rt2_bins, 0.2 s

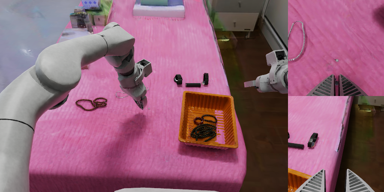R 712 -358 153, 70 12 -71, 18 -98 1, 36. L 675 76 52, 22 -18 -96, -64 -77 0, 6. Camera -57 21 805, 72 5 -69, 5 -100 -2

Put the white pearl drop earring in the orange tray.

0 128 128 128 128 128 128 175 128 114 148 125 124 133 249
